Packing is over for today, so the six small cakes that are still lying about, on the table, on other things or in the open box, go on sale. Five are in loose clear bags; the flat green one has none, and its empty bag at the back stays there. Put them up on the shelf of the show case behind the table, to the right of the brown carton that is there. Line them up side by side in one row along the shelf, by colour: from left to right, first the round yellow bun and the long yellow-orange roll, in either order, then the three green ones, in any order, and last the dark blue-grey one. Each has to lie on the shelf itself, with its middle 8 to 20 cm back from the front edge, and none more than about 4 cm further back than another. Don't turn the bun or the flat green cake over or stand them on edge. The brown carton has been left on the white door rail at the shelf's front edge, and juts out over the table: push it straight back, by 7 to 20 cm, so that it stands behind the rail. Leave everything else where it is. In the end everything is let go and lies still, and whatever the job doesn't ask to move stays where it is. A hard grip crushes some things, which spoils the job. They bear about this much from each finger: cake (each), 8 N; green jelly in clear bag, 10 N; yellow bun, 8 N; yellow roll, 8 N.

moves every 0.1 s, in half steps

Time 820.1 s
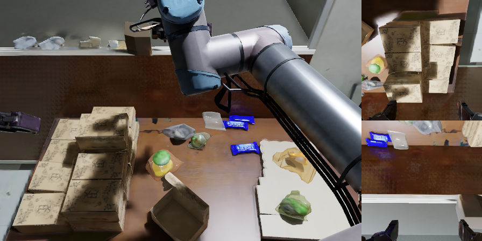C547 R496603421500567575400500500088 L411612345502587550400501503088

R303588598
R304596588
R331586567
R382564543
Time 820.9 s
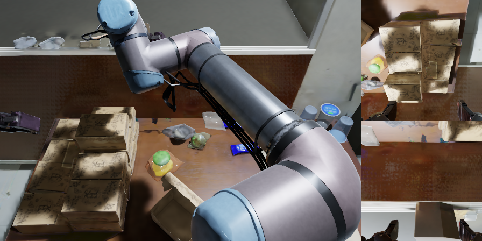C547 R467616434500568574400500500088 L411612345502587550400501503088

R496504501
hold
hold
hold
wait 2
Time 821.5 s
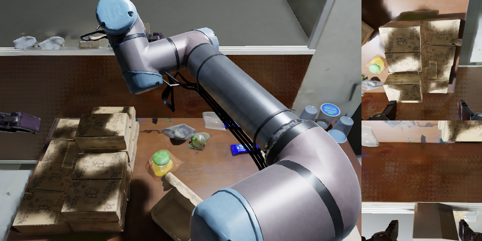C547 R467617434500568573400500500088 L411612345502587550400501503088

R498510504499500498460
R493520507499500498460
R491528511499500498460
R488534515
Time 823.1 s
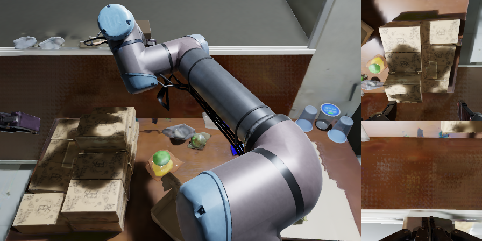C547 R463627446500568573400500500004 L411612345502587550400501503088

R503500551
R503500544
R503500544
R501500545
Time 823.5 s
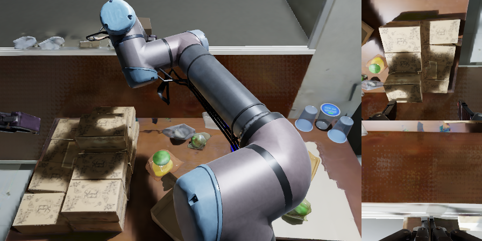C547 R463627452500568573400500500004 L411612345502587550400501503088

R502502547
R502502549
R503502551
R503500551
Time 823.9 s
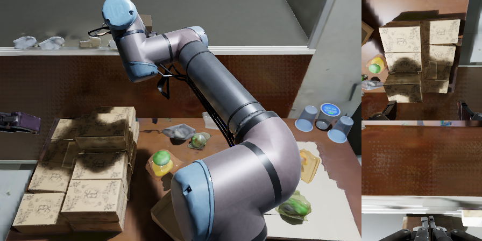C547 R463627457500568573400500500004 L411612345502587550400501503088

R504500545
R503500544
R503500541
R502500539
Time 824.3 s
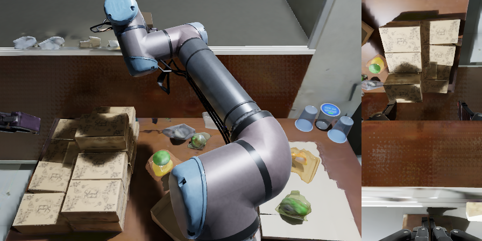C547 R463627463500568573400500500004 L411612345502587550400501503088

R501502538
R502502535
R502502532
R502502528
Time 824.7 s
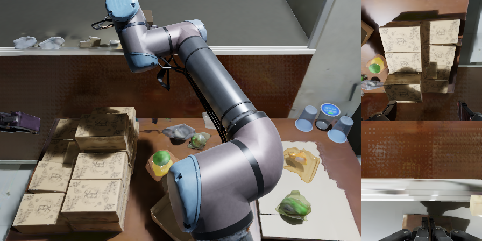C547 R463627467500568573400500500004 L411612345502587550400501503088

R503498515500500500540
R503494505500500500540
R503486491500500500540
R503480479500500500540
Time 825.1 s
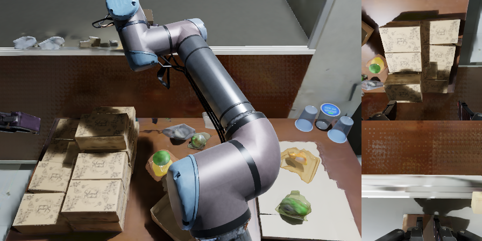C547 R463627468501568573400500500018 L411612345502587550400501503088

R502474470500500500540
R500472471501500502539
R500480478501500502528
R500486486501500502527
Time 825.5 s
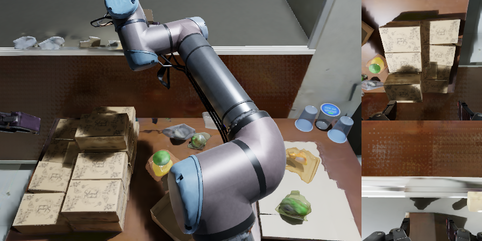C547 R463625465500569573400500500064 L411612345502587550400501503088

R500490493500500500515
R499492496
R501494497
R501494497
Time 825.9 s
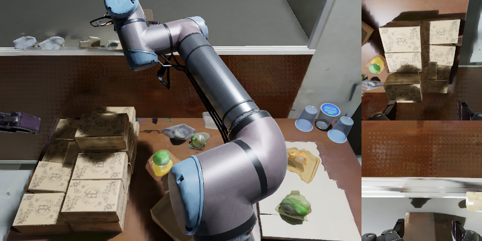C547 R463624464500569573400500500072 L411612345502587550400501503088

R502494499
R500496500
hold
hold
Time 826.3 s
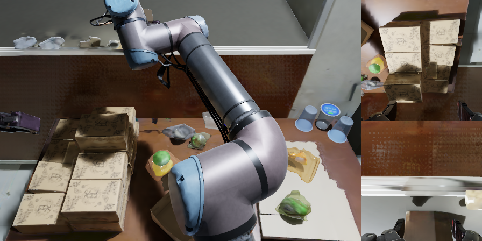C547 R463623464500569573400500500072 L411612345502587550400501503088

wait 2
R500504500
R500504500
R500504500
R502506499497496499500
R508506490494484499500
R516506477491466497500
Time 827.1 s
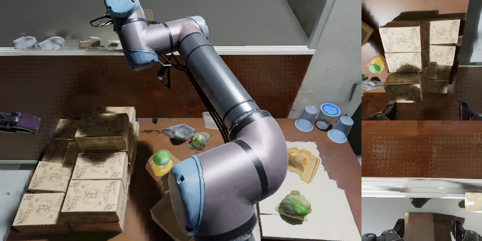C547 R463625463499569572400501498072 L411612345502587550400501503088

R527498458487446494500
R535492433487430494500
R538490410489416495500
R540486391493412497500
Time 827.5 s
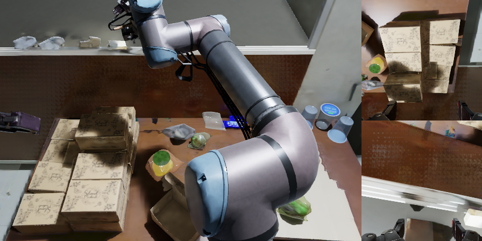C547 R467625457482574565404502471072 L411612345502587550400501503088

R538484381498414501500
R533482384504424502500
R525484404505440504500
R516486434504460502500
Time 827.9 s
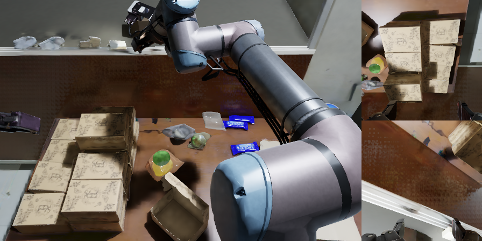C547 R470624443462574556419502442072 L411612345502587550400501503088

R509488460504476502500
R506490479503488501500
R505492489
R504492495
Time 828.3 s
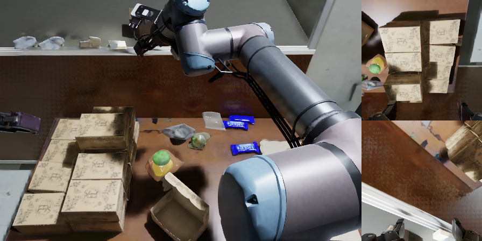C547 R471623440458573553423502436072 L411612345502587550400501503088

R503492498
R503494501
R503494501
hold
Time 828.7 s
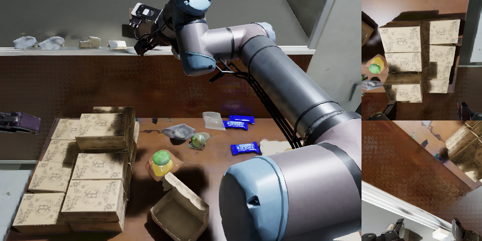C547 R471622440457573553423502436072 L411612345502587550400501503088

hold
hold
R501512497499498498500
R503544486498490497500
R507592467496478493500
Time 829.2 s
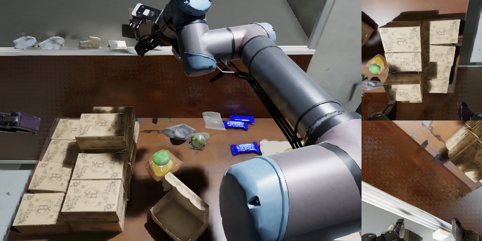C547 R472623439457573553424502435072 L411612345502587550400501503088

R512648442493464490500
R518696411489450488500
R524734378489440488500
R519688396492450491500
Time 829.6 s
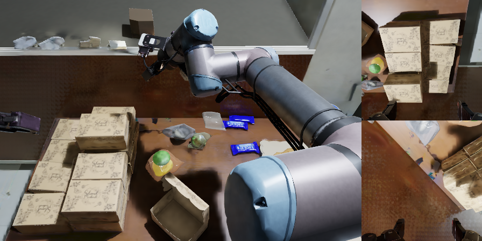C547 R473641432453577544435503424072 L411612345502587550400501503088

R524700371494446494500
R526702348493444497500
R521660373494454499500
R523664350497452502500
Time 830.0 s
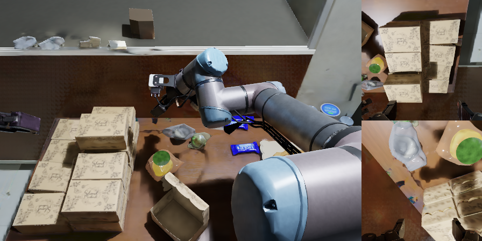C547 R477668414446579528456502410072 L411612345502587550400501503088

R522658339496452505500
R521652330498452508500
R519634338498456508500
R516600369500466507500
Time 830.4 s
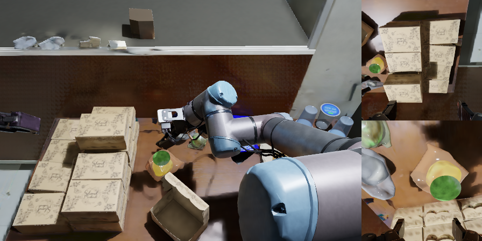C547 R479684398440578517472500404072 L411612345502587550400501503088

R509564410500476507500
R505538446501486504500
R503520472499492503500
R500510486
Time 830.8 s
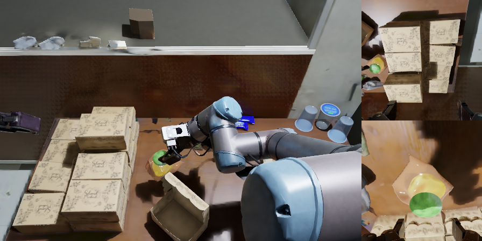C547 R480692387437577512482500402072 L411612345502587550400501503088

R500504493
R499502496
hold
hold
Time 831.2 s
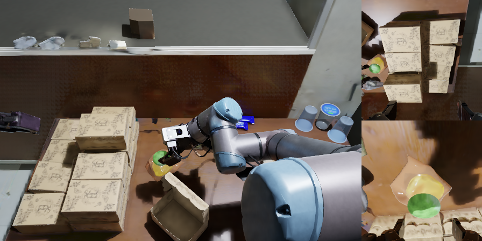C547 R480692386437577511483499402072 L411612345502587550400501503088

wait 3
R495512503
R492522506
R487532509
R486532507
R484534508
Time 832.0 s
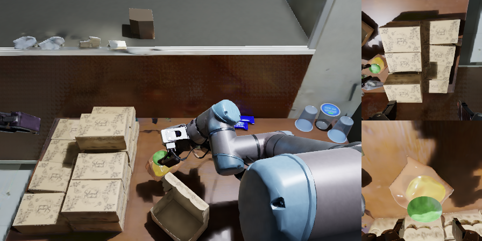C547 R479695387437577511482499402072 L411612345502587550400501503088

R484534508
R484534508
R486534507
R486532507
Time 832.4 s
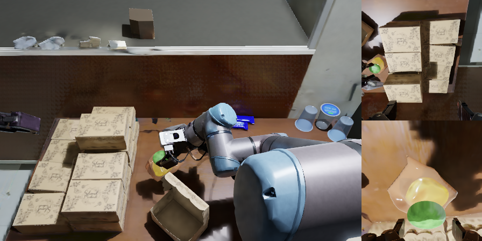C547 R477699388437577511482499402072 L411612345502587550400501503088

R489526505
R492522506
R493518504
R495512503
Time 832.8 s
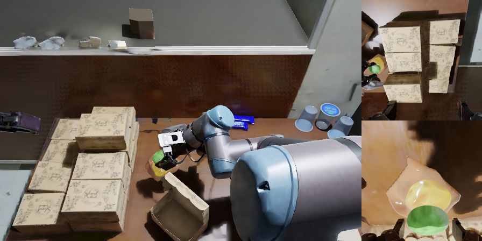C547 R476701388437577511482499402072 L411612345502587550400501503088

R495508503
R497506502502500499484
R497506502502500499484
R497504502502500499484
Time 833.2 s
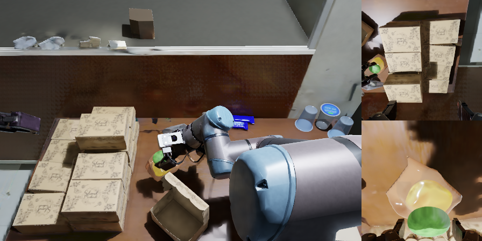C547 R476702389437577511482500402065 L411612345502587550400501503088

R498504501
R497504499
hold
R503490498
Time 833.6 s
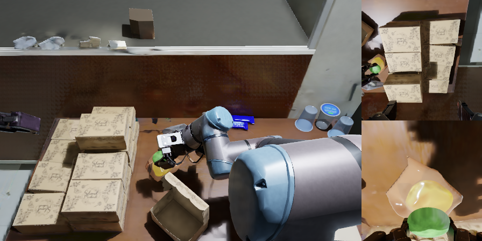C547 R476702389437577511482500402056 L411612345502587550400501503088

R508478494
R514468493
R518458491
R519460492
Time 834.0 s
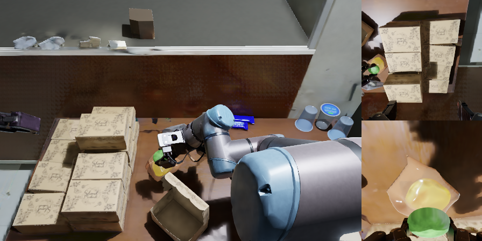C547 R477700388437577511482500402056 L411612345502587550400501503088

R514468493
R509478496
R506486498
R504490499
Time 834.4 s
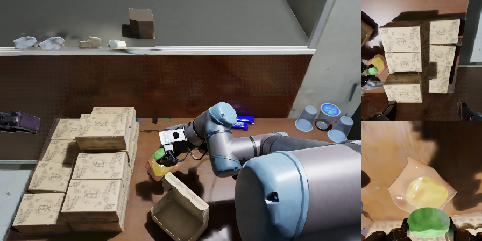C547 R478697387437577511482500402056 L411612345502587550400501503088

R504494499
R504494499
R503496501
hold
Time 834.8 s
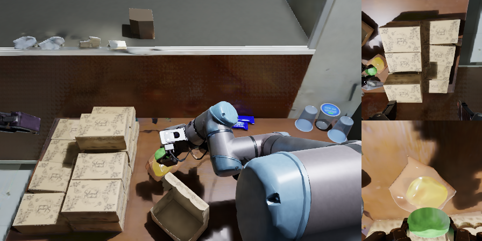C547 R478696387437577511482500402056 L411612345502587550400501503088

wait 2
R507488517500504500500
R527452562499516498500
R560396626498534497500
R600330690499554496500
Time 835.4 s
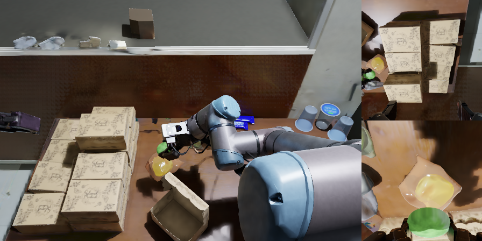C547 R481691394438577515477500403056 L411612345502587550400501503088

R591348665499548496500
R623298692501560497500
R596344640499544498500
R629294657500556500500
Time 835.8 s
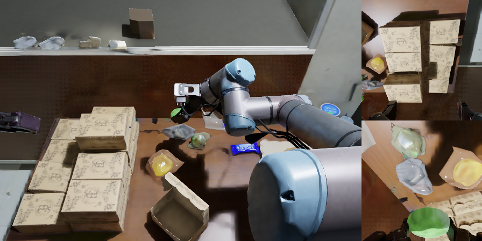C547 R494670415444578528456500410056 L411612345502587550400501503088

R601338615500544500500
R632292626501554502500
R602340591501542502500
R622308592503550501500
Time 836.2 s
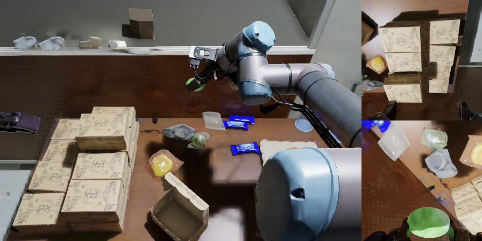C547 R508648430450578538439500421056 L411612345502587550400501503088

R625306580504550502500
R611326565504544502500
R583372545502532503500
R551420526501520502500
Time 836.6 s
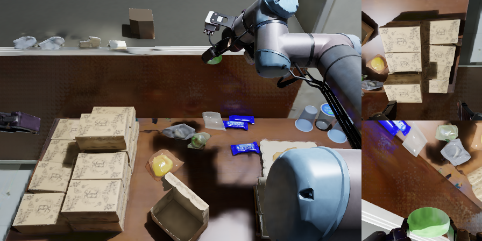C547 R520629438457577547426500432056 L411612345502587550400501503088

R528456513500510500500
R514478507
R507488503
R504494502
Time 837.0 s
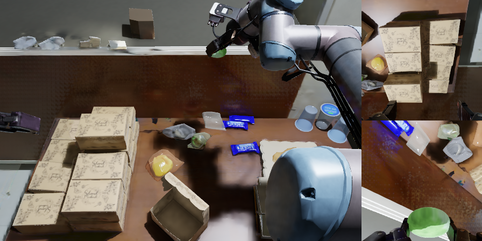C547 R523624439459577549423500436056 L411612345502587550400501503088

R501496502
hold
hold
hold
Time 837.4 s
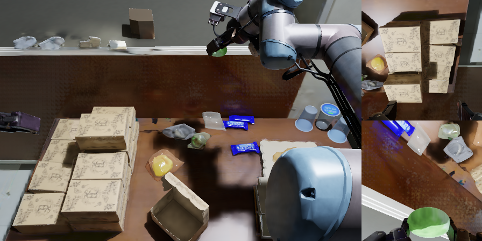C547 R524624439459577549423500436056 L411612345502587550400501503088

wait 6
R510504515500506500500
R541502554497520499500
R587502608496540498500
R640498664496564498500
R688500702498582497500
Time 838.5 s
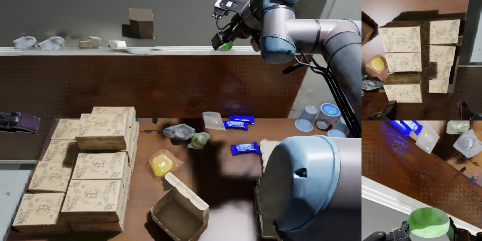C547 R532624450467578553415500447056 L411612345502587550400501503088

R659502666499570498500
R677504668500576500500
R682506657503578501500
R681508646506576501500
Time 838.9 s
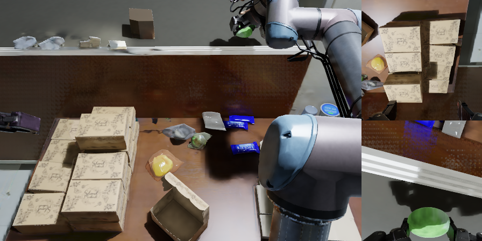C547 R553625472486578561403500477056 L411612345502587550400501503088

R655506618506564501500
R610504578506544501500
R569502545503528501500
R538502525501514502500
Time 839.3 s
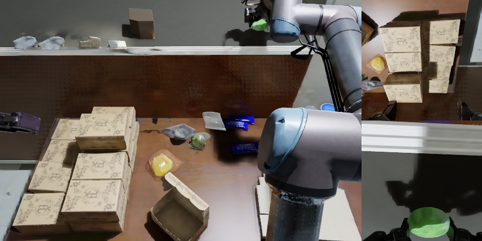C547 R567625483499577564400500498056 L411612345502587550400501503088

R522500512500508500500
R513500506
R508500502
R506500501
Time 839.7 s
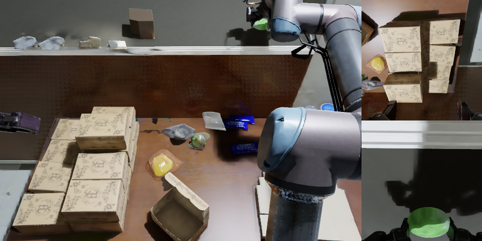C547 R569625484500577564400500500056 L411612345502587550400501503088

hold
hold
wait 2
R499508498
R499518498
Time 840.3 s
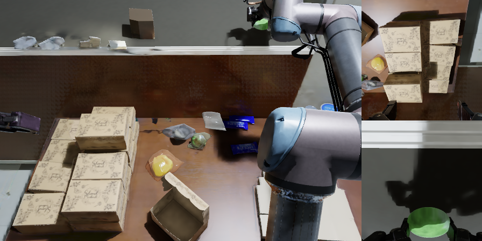C547 R569626484500577564400500501056 L411612345502587550400501503088

R499526498
R499522498
R499518498
R499516498
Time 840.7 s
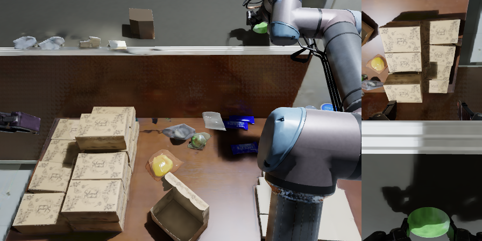C547 R569629484500577564400500501056 L411612345502587550400501503088

R497510499
R497506499
R497502499500500500511
R499502498500500500511
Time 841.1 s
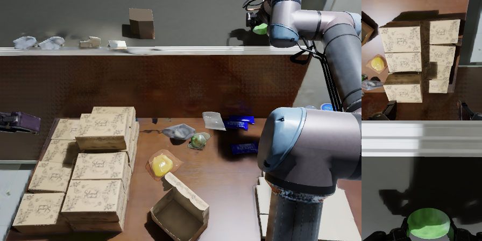C547 R569630484500577564400500501056 L411612345502587550400501503088

R499500498500500500511
R499500498500500500511
R499492491
R499482481
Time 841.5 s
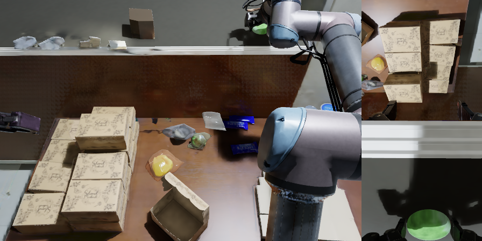C547 R569631484500577564400500501067 L411612345502587550400501503088

R498476472
R499470467
R499470467
R501478476
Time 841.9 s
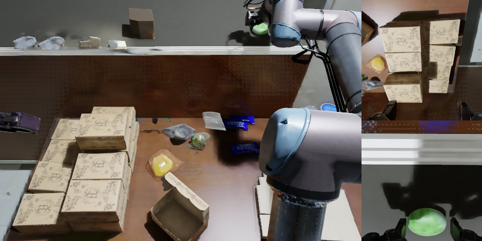C547 R569627480501577564400500501067 L411612345502587550400501503088

R502484484
R502492492
R502496496
hold
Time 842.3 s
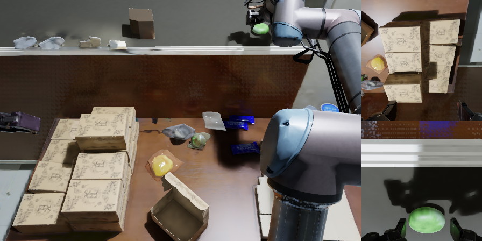C547 R569626479500577564400500501067 L411612345502587550400501503088

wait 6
R486498490500494500500
R451498463497478499500
R402496418494454499500
R349494370494430499500
R304494321496410501500
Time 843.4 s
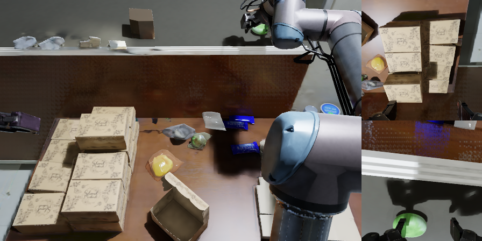C547 R560625470491578562401500484067 L411612345502587550400501503088

R339496348498426501500
R326496323502420503500
R331498312503420505500
R337498310506422506500
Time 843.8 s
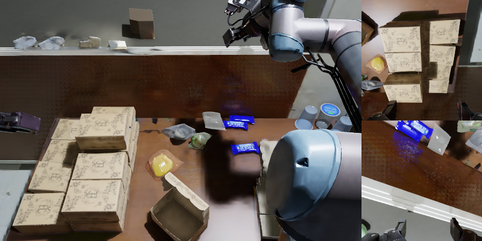C547 R539625449470578555412499452067 L411612345502587550400501503088

R365498338506436506500
R406500385505456504500
R442502428504474502500
R469502461501486502500
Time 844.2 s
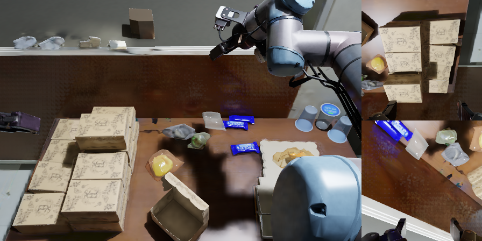C547 R526624434457576548424499435067 L411612345502587550400501503088

R482502481501492502500
R492500491
R495500496
hold
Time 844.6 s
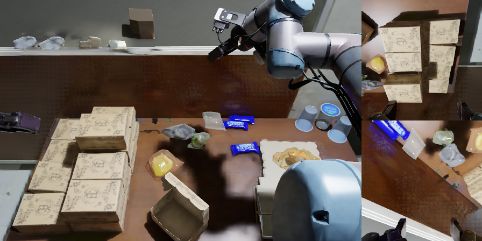C547 R524624432456576548426499433067 L411612345502587550400501503088

hold
hold
R489520498499496498500
R460574486499484498500
R413650464498464497500
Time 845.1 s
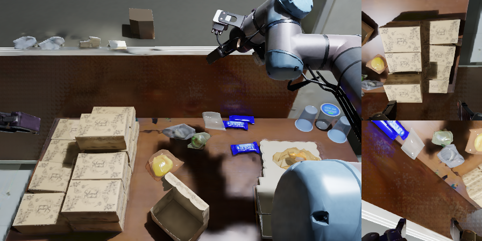C547 R523627431454576546428499431067 L411612345502587550400501503088

R366734428498442497500
R382706435498448497500
R355750395499436498500
R393688415500452500500
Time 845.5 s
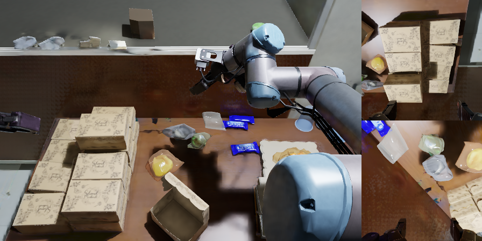C547 R508653423446577534445499416067 L411612345502587550400501503088

R370726373501440502500
R402670397501454502500
R385702356502444503500
R413652385501456502500
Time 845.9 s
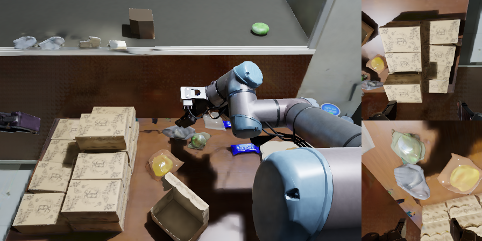C547 R494676409439576522465499406067 L411612345502587550400501503088

R405670354502450503500
R410664344502450506500
R425640358502456506500
R446602394501468504500
